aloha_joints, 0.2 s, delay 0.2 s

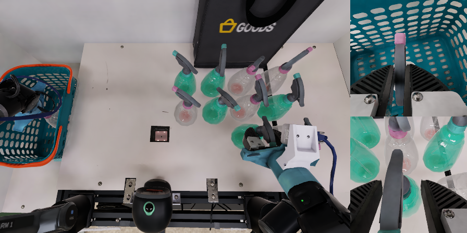R joints 35 40 -23 -38 47 59, 219 -266 140, 71 -4 -71, -7 -100 -1, 50. L joints 11 102 -54 51 42 -102, 317 483 41, 14 56 -82, 97 -24 0, 12. Camera 140 -26 583, 28 1 -96, 1 -100 -1
[0.193, 1.780, -0.935, 0.890, 0.731, -1.784, 0.13, 0.604, 0.690, -0.405, -0.662, 0.827, 1.035, 0.53]

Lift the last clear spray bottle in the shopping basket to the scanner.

[0.185, 1.691, -1.009, 0.754, 0.848, -1.613, 0.00, 0.635, 0.685, -0.518, -0.625, 0.945, 0.986, 0.54]
